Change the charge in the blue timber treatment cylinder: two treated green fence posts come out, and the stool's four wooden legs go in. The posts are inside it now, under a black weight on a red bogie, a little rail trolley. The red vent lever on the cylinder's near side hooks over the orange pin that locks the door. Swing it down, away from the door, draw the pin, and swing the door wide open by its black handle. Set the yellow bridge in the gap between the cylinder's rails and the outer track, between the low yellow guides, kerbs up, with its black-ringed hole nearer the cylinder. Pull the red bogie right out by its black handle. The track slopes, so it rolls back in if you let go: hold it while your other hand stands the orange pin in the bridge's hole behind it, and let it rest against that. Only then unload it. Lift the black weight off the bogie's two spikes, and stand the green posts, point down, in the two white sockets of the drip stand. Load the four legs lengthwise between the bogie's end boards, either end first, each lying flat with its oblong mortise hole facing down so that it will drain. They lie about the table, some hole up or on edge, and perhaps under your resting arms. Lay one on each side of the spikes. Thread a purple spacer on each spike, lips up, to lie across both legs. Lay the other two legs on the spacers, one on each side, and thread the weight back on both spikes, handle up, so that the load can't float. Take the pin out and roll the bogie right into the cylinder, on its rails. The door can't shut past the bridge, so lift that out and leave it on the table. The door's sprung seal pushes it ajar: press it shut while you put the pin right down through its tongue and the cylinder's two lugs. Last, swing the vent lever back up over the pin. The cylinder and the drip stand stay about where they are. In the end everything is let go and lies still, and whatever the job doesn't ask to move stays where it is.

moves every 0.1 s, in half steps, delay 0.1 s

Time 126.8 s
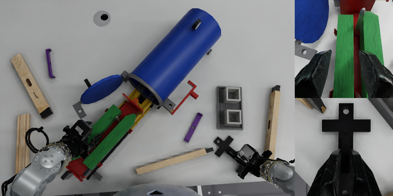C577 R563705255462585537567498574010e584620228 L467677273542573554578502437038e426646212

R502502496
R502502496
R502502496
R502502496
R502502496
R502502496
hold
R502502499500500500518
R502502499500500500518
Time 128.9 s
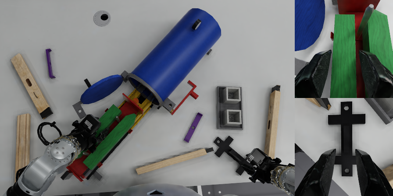C577 R567696251463586535568499573027e581612222 L471684278542573553577502436038e427650218

R497474508 L507510508
R495478510 L505508509e497494508
R498478510 L505508509e497494508
R498478510 L507506508
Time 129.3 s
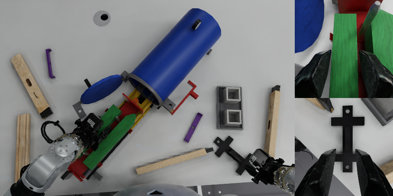C577 R567692250463586535568499574027e580610220 L471686279541574554577504436038e428651220

R498478510 L510506505
R496484511 L505502503
R495490512 L504500502
R495494512 L501500502500502500477
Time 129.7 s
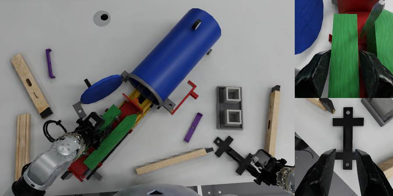C577 R567691250463586534567499574027e579608219 L472687279542574553577502436038e428651220

R498494513 L501500502500502500477
R498494513 L501498502500500500486
R498494513 L501498502500500500486
R498494513 L501498502500500500486
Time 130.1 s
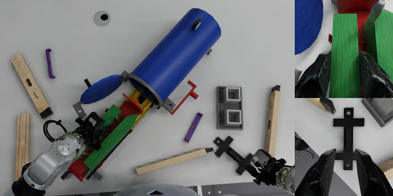C577 R567690250463586534567499574027e579608219 L472687279542574553577503436030e428651220

R498494513
R498494513
R498494510
R498496507
R498498504
hold
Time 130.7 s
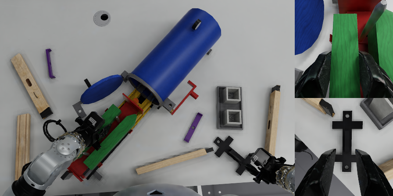C577 R567690251462586536567498574027e579608219 L472687280541574553577503436030e428651221

hold
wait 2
R497500503500500503500e501502502
R491500505500496503500e502504506
R480502510499490508500e506508513
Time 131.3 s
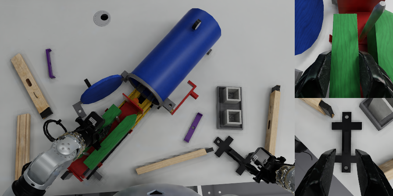C577 R566690252462585536567498575027e579609219 L472687279542574553577503436030e428651221

R466504516499482511500e509514519
R455504524500476516500e513522523
R444502528500472518500e513526526
R434502528500470521500e512530529
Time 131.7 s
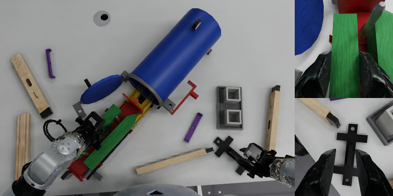C577 R558691255449581529556505583027e581613223 L472687280542574553577503436030e428651221

R424496529501470526500e514536531
R417490530504468529500e511542530
R412484530505468533500e510548529
R407476531509470537500e510554526
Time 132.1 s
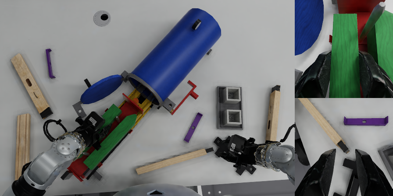C577 R544690259431570518537513592027e583620228 L472687280542574553577503436030e428651221

R407464534512474540500e507558520
R408448541517476544500e503560516
R415438543518480545500e499562511
R425432539520486547500e497564505
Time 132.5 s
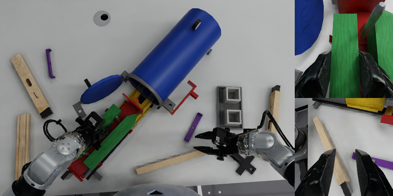C577 R528684263413548509519516597027e584631232 L472687280542574553577503436030e428651221

R440426537520490547500e494562500
R452420537521494545500e490560495
R468418536521500542500e489556491
R485420534520504541500e487554485
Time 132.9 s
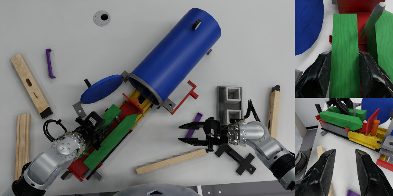C577 R518673268403521509512512599027e582643231 L472687280542574553577503436030e428651221

R498422534522508540500e485550483
R510428529519510537500e484546482
R517434525518512532500e484540482
R523442520517512528500e484534482
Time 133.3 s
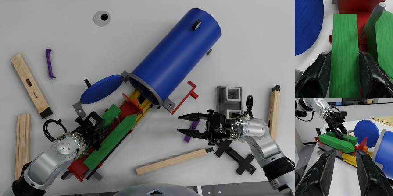C577 R518662273401497516515507599027e580651228 L472687280542574553577503436030e428651221

R526452517516512524500e485528483
R525460513513510521500e488522486
R521468508510508515500e491516489
R512476505508504509500e493510492
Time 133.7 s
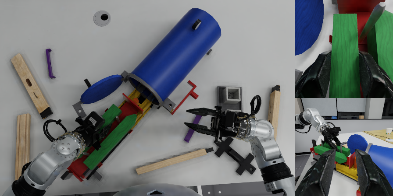C577 R522657275404484522522504598027e577656225 L472687280542574553577503436030e428651221

R506484500505502506500e497506497
R502488499
R500490500
R500488500
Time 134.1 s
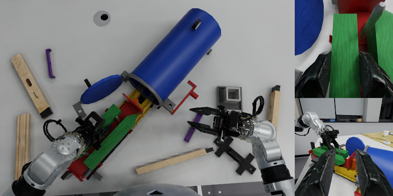C577 R523656275404483523523504597027e577657224 L472687280542574553577503436030e428651221

R500490500
R499488498
R499488498
R499488498
R499488498
R499488498
R499488498
R499490498
R497490497
R497494500
R497494500
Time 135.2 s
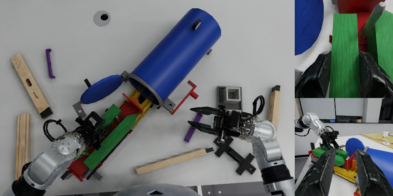C577 R523655275404482523523503597027e577657224 L472687280542574553577503436030e428651221

hold
hold
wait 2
R480494510491492505515 L501470502
R461494519481486509515 L501442502
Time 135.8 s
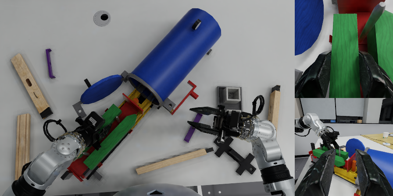C577 R522654276404481521521503598034e576657226 L472685280542573553577503436030e427650222

R463500519478486509507 L502444499
R464508516477488507514 L504444502499504493490
R461506519475486508514 L505436512499506487490
R462504517475486508507 L503434519500506484490
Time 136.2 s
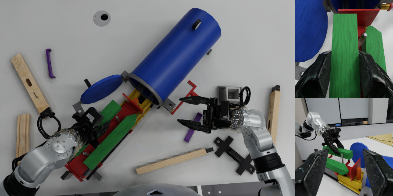C577 R515653279404477515511515598054e574659233 L473673282545571554576502435030e426647226

R462506520475486508500 L513440526499508477490
R459508520475486508500 L520442535500512473490e498476531
R461506519477486507500 L522446540500510473490e502482533
R477508510484492503500 L527450540502510475490
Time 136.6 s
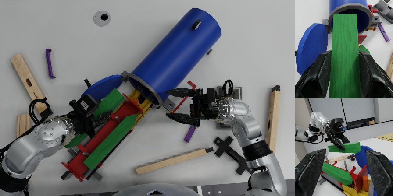C577 R508652283404473510502528596055e570661239 L477662287558564551570492429030e426642232

R491506505491496502500 L536448541500512473490
R497504503 L539446541502514475490
L524468527500508484490
L527470524500508484490
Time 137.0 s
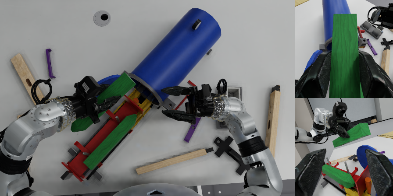C577 R507653284404473510501531595055e569661241 L484653293571553546562484423030e429641240

L538458525501510480490
L549444531503514476490
L533464522501510483490
L536464519501510483490
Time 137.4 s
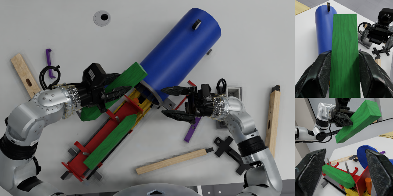C577 R507653284404473509500531595055e568661241 L491645297580544541554478419030e433640247

L547456517504514480490
L558444518506518476490
L560448514504520475490
L565450507505522472490
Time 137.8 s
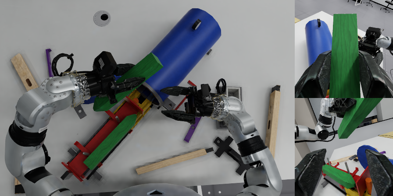C577 R507653284404473509500532595055e568661241 L501637299589532533542473413030e437640253

L552460502504518478490
L547468493506520479490
L543474486507522478490
L542478484508522479490
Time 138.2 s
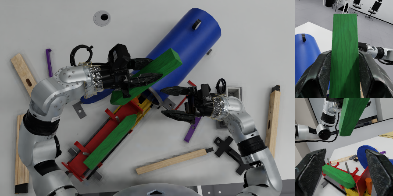C577 R507653284404473509500532595055e568661241 L510632298596518521526469408030e442641257

L528492483507516483490
L518506484505514488490
L512510484505512490490
L512504484506512492490
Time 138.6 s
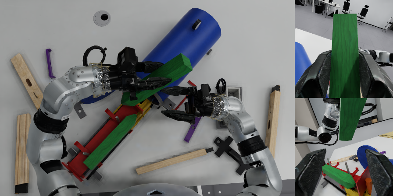C577 R507653284404473509500532595055e568661241 L513633295599510513516469406030e444645257

L511504485506510492490
L511504485505510493490
L511504485505510493490
L511502485505510493490
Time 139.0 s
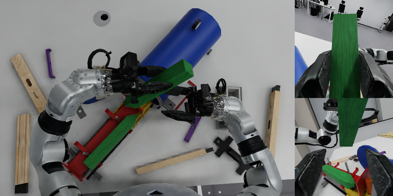C577 R507653284404473509500532595055e568661241 L514635293599506509510470405030e444647256

L508498488505508493490
L506496492505504496490
L506494495
L506492495
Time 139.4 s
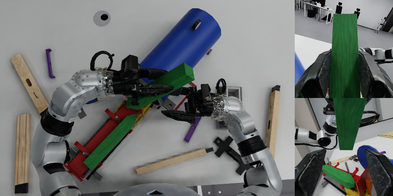C577 R507653284404473509500532595055e568661241 L515636292600504507508470405030e445648256

L505492496
L505492496
L505492496
L503494497
L503494497
L503492497
L503492497
L503492497
L503492497
L503494497
L503494497
L503494497
L503494497
L503494497
L502494499
L502494499
L502496499
L502496499
L502496499
L502496499
L502496499
L501496502
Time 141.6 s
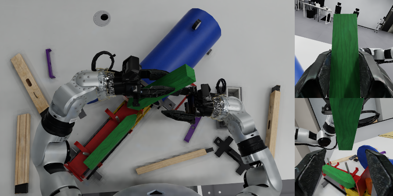C577 R507653284404472509500532595055e568661241 L515635292600504506507471405030e445648256

hold
hold
hold
hold
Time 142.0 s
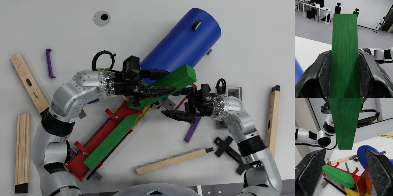C577 R507653284404472509500532595055e568661241 L515635292600503506507471404030e445648256

hold
hold
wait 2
R482496500502498499492
R466492501502498499492
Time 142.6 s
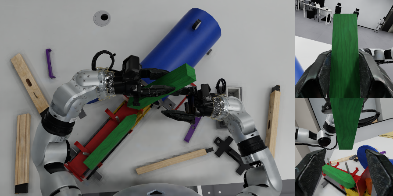C577 R506652284404472509500531595051e568661242 L515635292600503506507471404030e445648256

R459490502500498497495
R466494501
R472496498
R477498499
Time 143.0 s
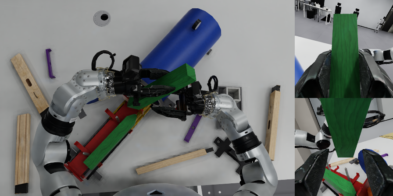C577 R500651284404473508499532595047e566662244 L515635292600503506507471404030e445648256

R480498499
R480498499
R480498499
R480498499
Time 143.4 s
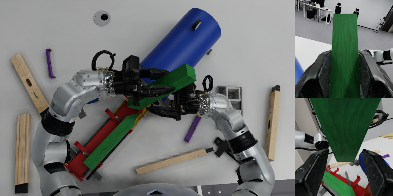C577 R497650284404473508499532595047e565662245 L515635292600503506507471404030e445648256

R486498499
R492500499
R496500498
R496500498502498499469
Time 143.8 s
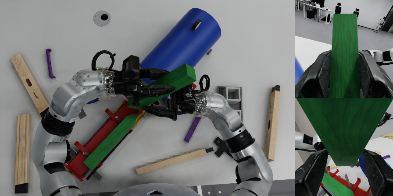C577 R496650284404473508499532595047e564662245 L515635292600503506507471404030e445648256

R496502498502498499469
R497502497502498499483
R499502498502500499486
R499502498502500499486
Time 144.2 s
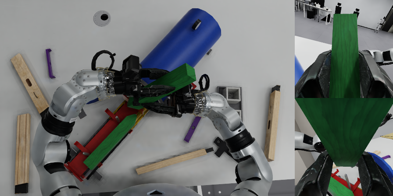C577 R495649284404473508499532595030e564662245 L515635292600503506507471404030e445648256

R499502498502500499486
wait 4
L499500498500502500516
L499500498500502500516
L500502500498500501511
L500504503
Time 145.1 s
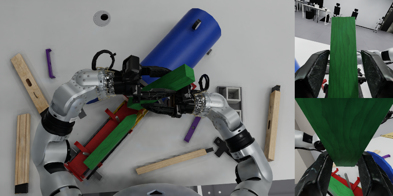C577 R495650284404474507499531595030e564662245 L515634292600503505506472404044e445648256

L500506503
L498506501
L498506501
L469504501
L439504500
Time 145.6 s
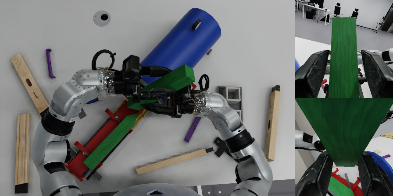C577 R495650284404474508499531595030e564662245 L514634292600503505506472404044e444648255

L433502500
R507490517496512493490 L435510496497492503500
R515482535492526485490 L434520492495486507500
R523480544490534480490 L437536483492476512500
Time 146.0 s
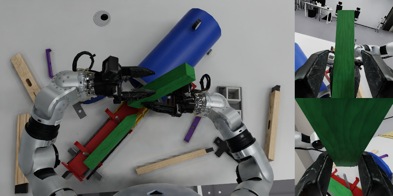C577 R496649287404478515507533594030e566661245 L502637292599507510512471405044e437647249

R526482544490536480490 L448542477491470514500
R531488542490536480490 L453548474489464518500
R536490541490538480490 L453546474490464519500
R541494541490538480490 L451546474490464519506
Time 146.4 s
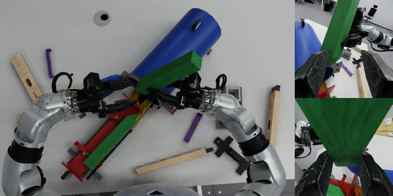C577 R500647295408492537533536587030e571657244 L492646288594518529534466412044e430648236

R544498538490538480490 L446548475490464519506
R547504536491536478490 L442546476493464519500
R550508533491536478490 L439544479493464519500
R537506524495524486490 L458526489496476514500
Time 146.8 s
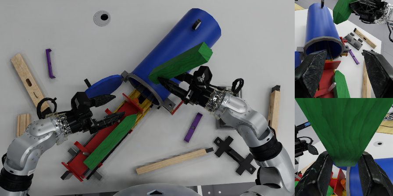C577 R507648301418507557555535576030e574654242 L482656283582531547556466425050e427648223

R541510520494524487490 L457526490496476514500
R548514521493530483490 L446538484493472517500
R543512518495526486490 L451538484493476514500
R543512515495524486490 L447532488496476517500
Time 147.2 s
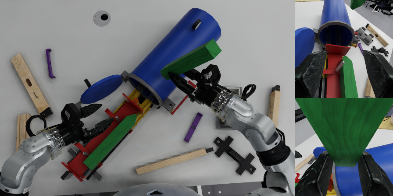C577 R514650304428516568569533565030e577651240 L475661281573539557568467435050e427648213

R553520517494528484490 L437540486493472517500
R550518514495524486490 L441540485492474515500
R552518513497526484490 L440536486493474517505
R559522512495528483490 L433540482492472518505
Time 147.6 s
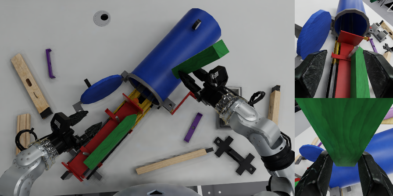C577 R521654306440525576579530553030e578650237 L466667279561545565579471446052e428647205

R556520512495526483490 L435542480492474518500
R558520508497526484490 L432540483492474518500
R562524507495528483490 L429542480490474519500
R562524507497526484490 L428544478489474518500
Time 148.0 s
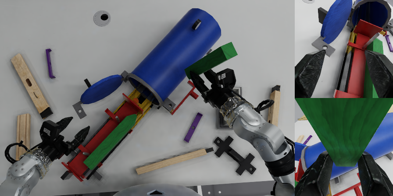C577 R530660307455534582589524539030e580649233 L455673276546553572589476461054e431647199

R563520505498526483490 L424546477489474518500
R568522501498528483490 L419546475488474516500
R568522501497528481490 L420546472488474516500
R569520500500526482490 L420546472488474516500
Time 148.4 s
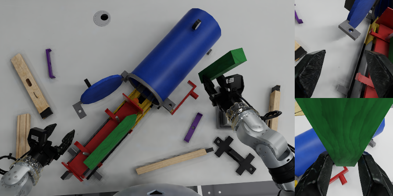C577 R539666306470541586595518524030e581648229 L442680274530559575595483475054e433647195

R570520497498526480490 L418546471488472516500
R573522495498528480490 L417548469488472516500
R573518495498528480490 L416550468485472516500
R574518491498526480490 L416550465485474516500
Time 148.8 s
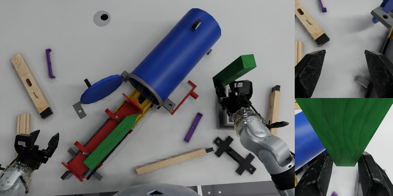C577 R550672305487547587599510509030e582647225 L429686271514563576599489491054e435648193

R570516489498524480490 L420548464486476515500
R554506495501518483490 L441536469488482511500
R535506501502512487490 L449532473488484511500
R527508503502508490490 L455528476488486511500
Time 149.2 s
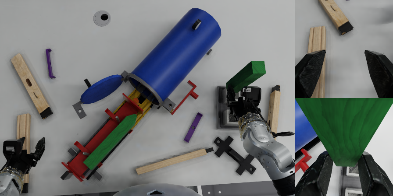C577 R557675303499549587600504499030e582647222 L419691268502567575600495503054e435649193

R523514501501506492490 L456528475489486509500
R521516500499506493490 L462526475490488506500
R520514498500504494490 L468522475490490506500
R518512500502504493490 L472520477490492506500
